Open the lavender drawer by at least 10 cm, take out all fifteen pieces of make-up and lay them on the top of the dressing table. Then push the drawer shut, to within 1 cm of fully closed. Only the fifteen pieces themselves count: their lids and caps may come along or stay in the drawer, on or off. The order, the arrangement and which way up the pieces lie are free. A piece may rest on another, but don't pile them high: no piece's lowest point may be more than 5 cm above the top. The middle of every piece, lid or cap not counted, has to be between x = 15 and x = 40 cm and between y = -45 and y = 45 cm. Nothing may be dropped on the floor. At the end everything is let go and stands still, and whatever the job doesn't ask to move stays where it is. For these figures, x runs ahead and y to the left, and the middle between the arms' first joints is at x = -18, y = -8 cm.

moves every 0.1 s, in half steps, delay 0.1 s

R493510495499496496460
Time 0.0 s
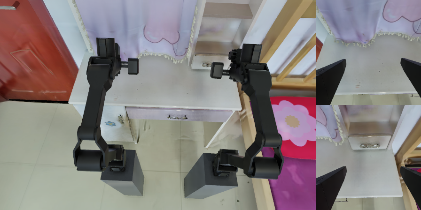C560 R577650381504566575600501494085 L461650387501563578600503497087

R488520490497492494460
R472544478494484487460
R462560467493478483475
R451576461492472477500
R449582459492470477500
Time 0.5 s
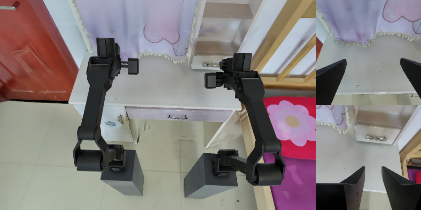C560 R570660376500569573599492508026 L461650387501563578600503497086

R447584458492468477500
R448586456492466477500
R446584456492466477500
R447584458492466477500
R446582456495466479500
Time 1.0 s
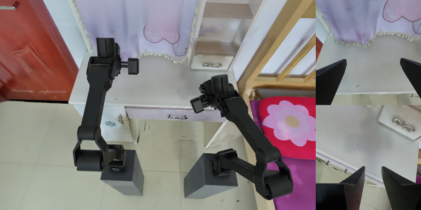C560 R557682365494574567590475537026 L461650387501563578600503497086

R446584456495466479500
R447584458495464479500
R447582462497464480500
R451580469500462478500
R454578477504462475500
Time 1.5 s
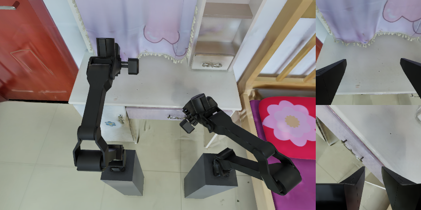C560 R543703355487579560568463563026 L461650387501563578600503497086

R458570490508460474500
R462566500510460474500
R465558512514462471500
R468554515515462469500
R473548521517464469500
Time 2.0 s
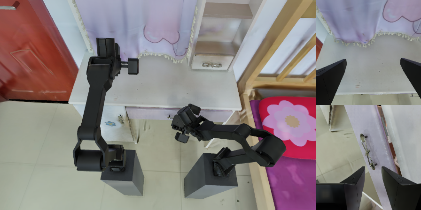C560 R533720354484577562533445577026 L461650387501563578600503497086

R475546522518466471500
R481534519513476478500
R486522514510482484500
R493508509505492493500
R496500503
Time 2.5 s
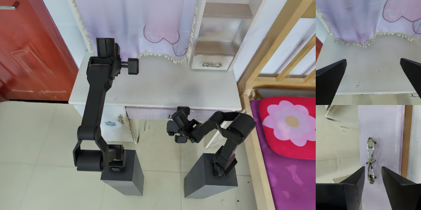C560 R528729358484573566504433574026 L461650387501563578600503497086

R500500500
hold
hold
R498512512
R500524522
R499536533
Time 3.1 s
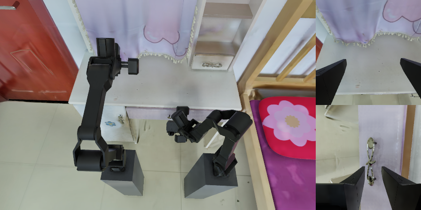C560 R528730359484573567503433574026 L461650387501563578600503497086

R498544541502500500500
R499540531
R501530516
R501524506
R499520504
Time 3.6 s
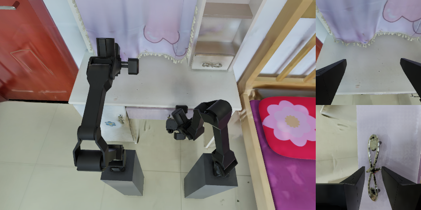C560 R528739366484572567503432573026 L461650387501563578600503497086

R500512502
R502504500
hold
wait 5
R500502490
R499504484
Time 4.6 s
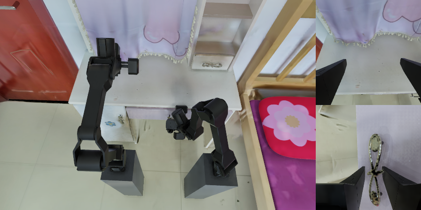C560 R528741367484572568504432573026 L461650387501563578600503497086

R499504470
R497504454
R498504436489500498500
R496504426479502495500
R495502418475504494500
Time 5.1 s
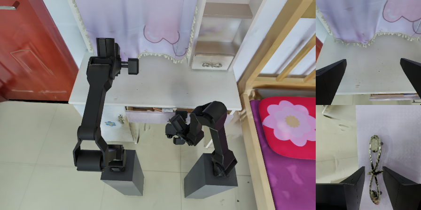C560 R527740358486573567505433574026 L461650387501563578600503497086

R496504410472504492500
R497506405473504494500
R493504406475504496500
R496504401479502495500
R494504400483500497500
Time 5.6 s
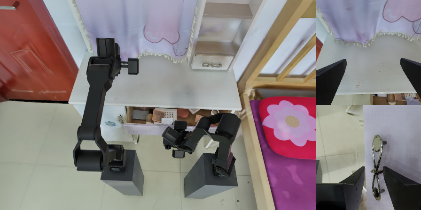C560 R526740337493585553505448585027 L461650387501563578600503497086

R496506397486502498500
R496504397486502498500
R493502404488500500500
R494504412488500500500
R498504436492500499500
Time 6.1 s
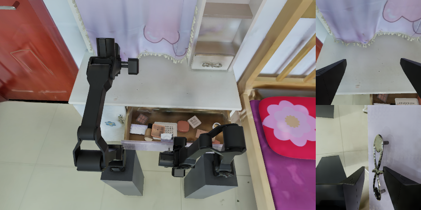C560 R525740314495589545505456589027 L461650387501563578600503497086

R497502458
R496502472
R496502476
R497502484
R496502490
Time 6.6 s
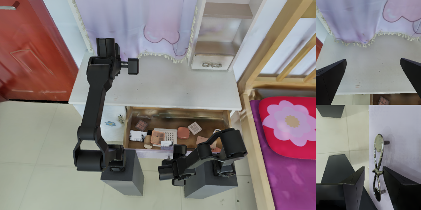C560 R525740305496590543505457590027 L461650387501563578600503497086

R497502494
R497502492
R497502492
R497502494
R497502494
R499502494
R499486494 L503508493498500500500
R499472496 L508516487494500501500
R497446494490504502500 L518532473488500500500
R497430496488508502500 L524546462484500499500
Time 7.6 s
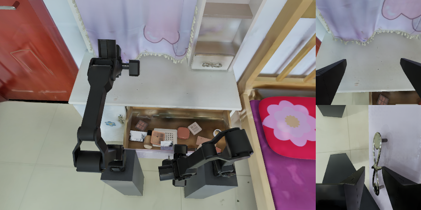C560 R526737304496591540505460591026 L462653385501565576600503496086

R498404498483520505540 L530562447480498499500
R504390497481526505540 L537570439478500500500
R516406510482540511540 L539574437476498500500
R534432523485550510525 L539574437474498500500
R545462539490560516511 L537572437474498500500
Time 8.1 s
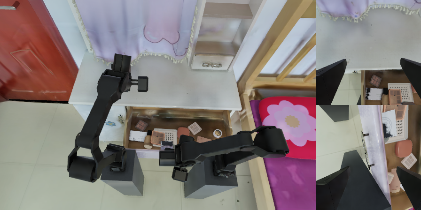C560 R529715305500596527528474593078 L471668371501578563600501496086

R552478546495562517500 L536574436474500500500
R558488549497566517500 L538572435476500500500
R557488552497566517500 L538576435476498500500
R557488552497566517500 L536574436476498500500
R559488551499566516500 L537572437474500500500
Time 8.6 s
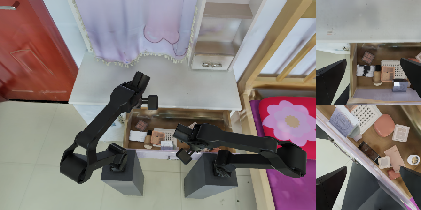C560 R543710317501598522576485564084 L480687355501590544600501497086

R559488551498566514500 L538572435474500500500
R559488551498566514500 L540572435476500500500
R556486548498562514500 L535566442478498501500
R552486546498558514500 L531556451480500501500
R536490537499542508500 L519538467486500500500
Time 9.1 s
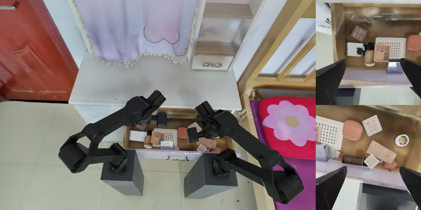C560 R558707329501598519599497513084 L489704339500597525600501497086

R524494525501528506500 L513526480492500499500
R510496513502512502500 L509510491
R503498506 L502504498
R497498505
R499498504
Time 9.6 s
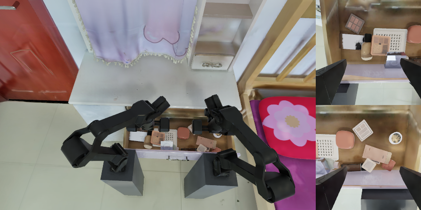C560 R562707333500598518600500497084 L492708335500598519600501497086

hold
hold
hold
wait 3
R507494503500506500485 L509496494498500500500
R513492506500514498485 L521488491496500501500
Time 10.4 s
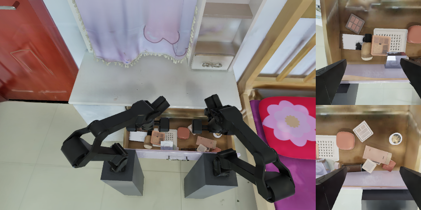C560 R563706334500598519600500496080 L492708335500598519600501497086

R536504521501530496493 L551508480490500502500
R553520530503542493507 L574530470486500502500
R567536540505550493500 L587560464484500503500
R569546540507552493500 L589576464482500501500
R567560538509552493500 L564594472484500503500
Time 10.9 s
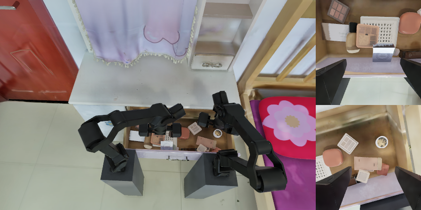C560 R574710340511598519594497465068 L507716329498600509600503497086

R560568535509550493500 L540602484486500502500
R549582529511548494500 L517580493492500501500
R538592524513548494500 L504554497
R524598512511540494500 L500524500
R515596508511536494500 L498508500
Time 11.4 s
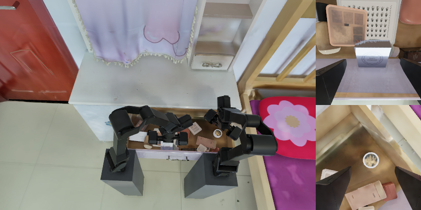C560 R587730347525595520571497429068 L514734325497600501600503496086

R506572501508522497500
R502548500504512499500
R500522500
R501510496
hold
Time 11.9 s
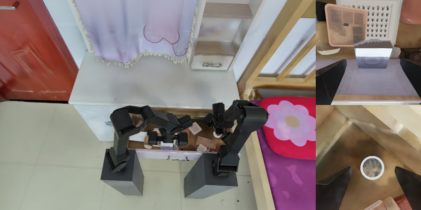C560 R588743348530593521560499420068 L514735325497600501600503496086

hold
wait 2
R498510498 L500514500
R498520500500498500500 L500528500
R498530500 L500538500
R500534500 L500542500
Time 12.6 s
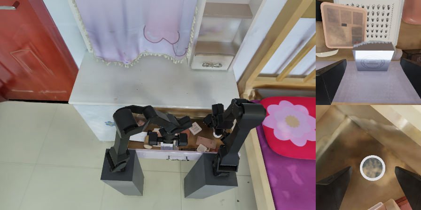C560 R588746348530593521560499420068 L514738325497600501600503496086

R500528500 L498538498
R500522502 L498528498
R500510502500498500460 L500514500502500498460
R500504500500500500460 L500504500500500500460
R500500498500500500460 L500500500500500500460
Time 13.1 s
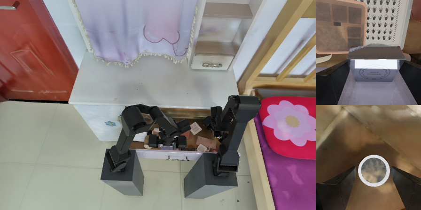C560 R588752348530593521560499420048 L514745325497600501600503496067

R500500500500500500460 L500500500500500500460
R502500500500500500460 L498500500500500500460
R500500500500500500460 L500498502500500498460
hold
hold
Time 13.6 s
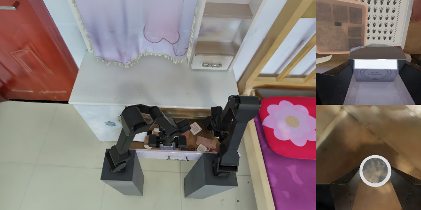C560 R588752348530593521560499420040 L514745325497600501600503496060

hold
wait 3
R500486500 L500484500
R502470500 L500468500
R500440502500496500490 L497440505498502502490
R500418500500492500490 L492422511496506503490
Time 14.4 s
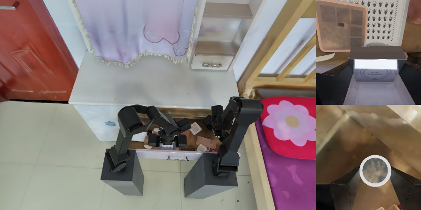C560 R588747348530593522561499420040 L514741326498600502600503496060

R501396504498486500490 L464428540497510505490
R503382508498482500490 L439442562495514507490
R508378523500478500490 L424452585495516505490
R511384531498476500490 L417456592493516505490
R516398552498472500490 L412460593493516505490
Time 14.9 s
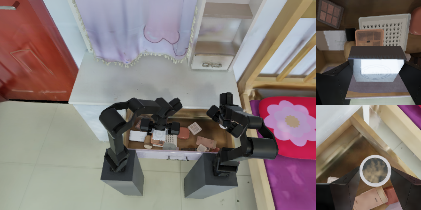C560 R589721351526593524571498430040 L502725339494600497599506486060

R523408565500470500490 L414460595493516505490
R530440586502468500490 L412460593493516507490
R534462600502466500490 L412460593493516507490
R534492600500468500490 L412460593493516505490
R534506598502468498490 L414458595492516503490
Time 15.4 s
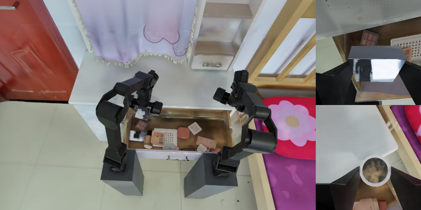C560 R596704371519593531587498451040 L480715363489599493596509473060

R523530565502476498490 L414458595493518505490
R512546537500482498490 L413458593493516505490
R502546514500490500490 L426472581490514504490
R501536504 L436486569488512504490
R500518500500500500520 L462520542482510503490
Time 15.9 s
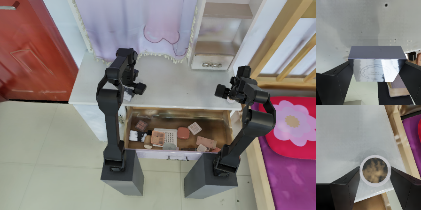C560 R600712383514593534594498466040 L460707385484598487591509460060

R500506500500500500520 L477546522478506503490
R500502500500500500519 L495552505484504503490
R500500500 L496540503494502501490
L500520500500502500520
L498508500500500500520
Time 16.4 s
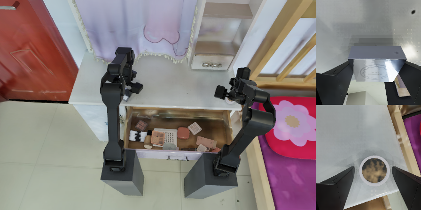C560 R600714383514593534594498466059 L456716389482596477589506455060

L500500498498500500519
hold
hold
hold
hold
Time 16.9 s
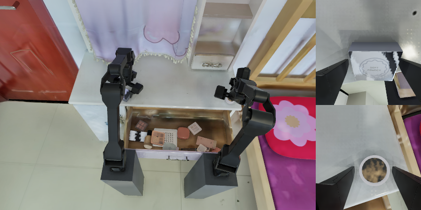C560 R600714383514593534594498466059 L456716389482596477589506455079

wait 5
R500482500 L498484500
R500466500 L500468500
R500440498496502503512 L500448500508498499500
R497426492490502504512 L502436498516498499500
R482450475485502506507 L514448486523496502506
R468482454481504507500 L528470471523494504506
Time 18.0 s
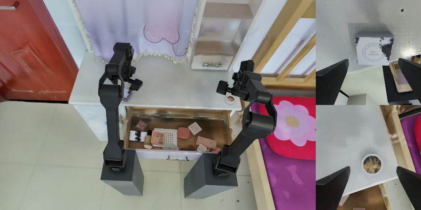C560 R599703381513595529594498465073 L456706389482597483589509456080

R453520431477504510500 L550506447517490505500
R443540412471506511500 L564530431511488506500
R438554403469506511500 L576546417509486507500
R438550405469506511500 L579548412509486507500
R436550405471504511500 L581550412509486507500
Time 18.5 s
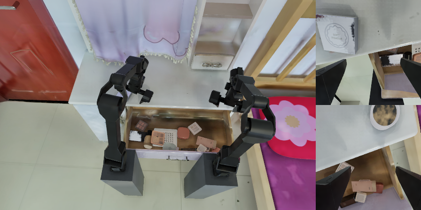C560 R587709363505600507592498462071 L470709373478597494592519466086

R436550403469504511500 L584550414509486507500
R436550403469506509500 L581548412511486504500
R438550403469506509500 L582546414511486504500
R438550403469506509500 L580548414511484504500
R436550403469506509500 L582550414511484504500
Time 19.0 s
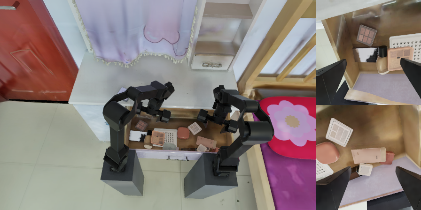C560 R571722338497598480591494459071 L491721352473596500594527479086

R450562425473504508500 L562562433511486504500
R465572447477504508500 L543572455509488505500
R484562478486502504500 L517562479505494503500
R495548493492502501500 L505546491504498501500
R500524500 L498524500
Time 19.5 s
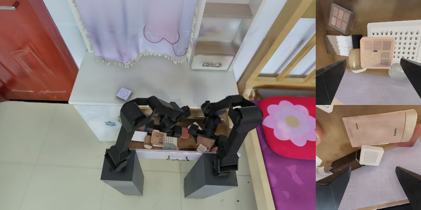C560 R562737325491592463590492457071 L503736339470595504595531490086

R500508500 L500508502
hold
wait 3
R500516498500502500500 L498514500
R497532496500504498500 L496528501
R499536494 L496540499
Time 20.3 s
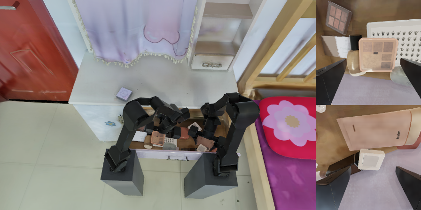C560 R562741324490592461589491456071 L502739339469595505594531490086

R500530500 L498546498
R500516498498500500460 L500540500
R500506500500500500460 L500528500
R500502500500500500460 L500514500500502500460
R500500502500500500460 L498506498498502500460
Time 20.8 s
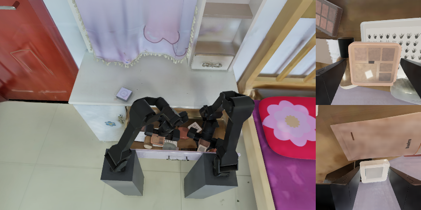C560 R561746324491592462589490455039 L502748339469595505595531491079

R500500500500500500462 L500500500500500500460
R500500500500500500462 L500500498500500500460
R500500500500500500462 L500500498500500500460
L502502500500500498460
hold
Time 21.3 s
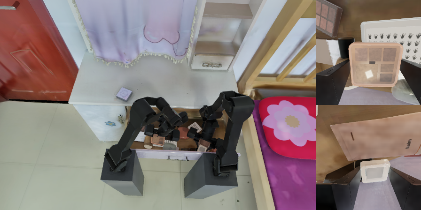C560 R561746324491592462589490455038 L502748339469595505594531490070

hold
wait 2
L498482500
L500466500
L495430505
L491402507499500496490
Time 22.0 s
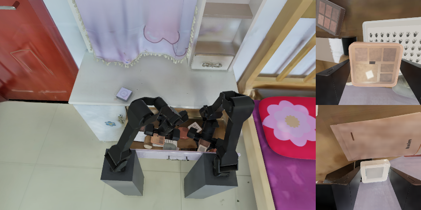C560 R561746324491592462589490455038 L502744339470595505595530490070

R500484500 L471386531499498492490
R500468500 L451388550498498490490
R499436506502496500490 L430404572500498490490
R500410512504492499490 L419422580498498490490
R496402549510488500490 L411440589498498490490
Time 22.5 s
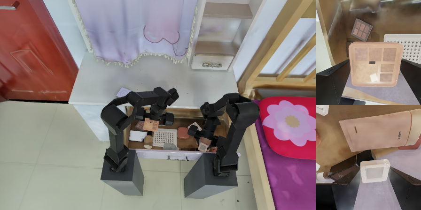C560 R561737325491592463589491456038 L491719351476597503597524491070

R492408580512484500490 L410450593500498490490
R489424609516482499490 L403460592500498490490
R490440615514482498490 L401462593498498490490
R489448621514482498490 L396466583498498490490
R487450624514482498490 L389464576498498490490
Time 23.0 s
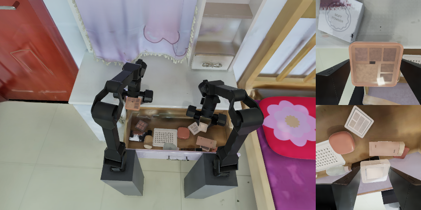C560 R559718348495596472595495468038 L467708374485599502599515493070

R489450623514482498490 L380470562498498490490
R489450623514482498490 L373474553499498492490
R488462617512482498490 L379498541499498492490
R489476607508482497490 L387516538498498490490
R494510574503486495490 L423548526499498492490
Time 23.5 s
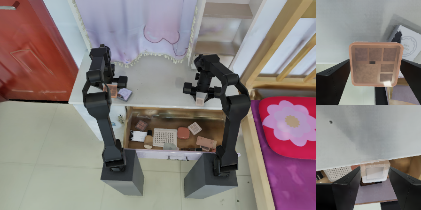C560 R556707378500598483598496482038 L437704388493600499600507495070

R497536543499490496490 L456570517501500494490
R501544516497496496490 L485564506
R499538506 L496544503
R500520500500498500520 L498518502500500500517
R500506500498500500520 L502506500500500500517
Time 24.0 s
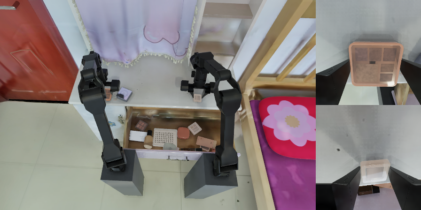C560 R555715386504598482599494488038 L429717391497600499600503495070

R500500500500500500519 L500500500500500500516
hold
hold
hold
hold
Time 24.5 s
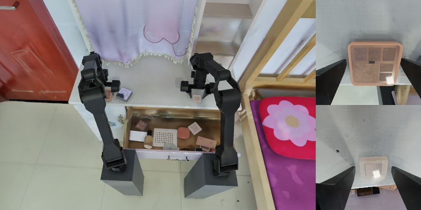C560 R555715386504598482599494488057 L429717391497600499600503495086

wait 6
L498482500
L500464500
L506446497500500502489
L509436491500500502489
L537456466
L562484442501502504500
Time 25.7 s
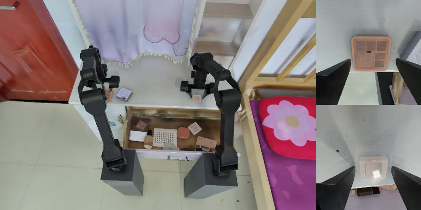C560 R555715386504598482599494488057 L431706389496600500600504495074

L585516422
L594532414501502504500
L597542408501502504500
L597542408501502506500
L595542410
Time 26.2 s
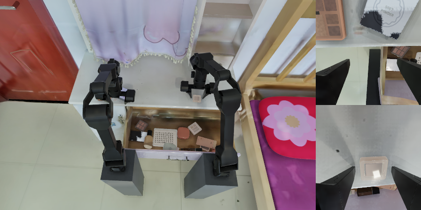C560 R555715386504598482599494488057 L452710369493600501600507493075

L597540410501502504500
L597540408501502504500
L595540408501504506500
L591550411501502506500
L589558413501502506500
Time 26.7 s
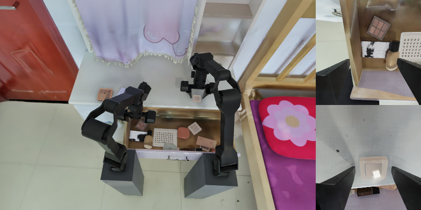C560 R555715386504598482599494488057 L476720346488599502599512491075

L567576435
L547590454501502504500
L521576478
L509554493
L498526498
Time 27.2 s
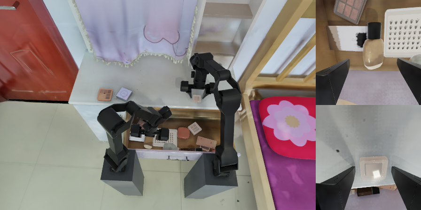C560 R555715386504598482599494488057 L490738334486599504599514490075

L500508498
hold
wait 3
L498516498
L498528500500498498500
L498540502
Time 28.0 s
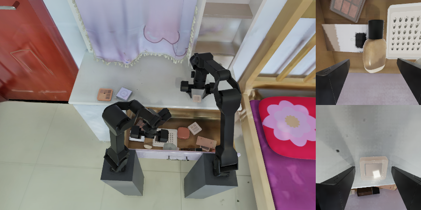C560 R555715386504598482599494488057 L489741334485599503598515490075

L500546502
L500540498
L500528500
L500514500498500500460
L500504502500500500460
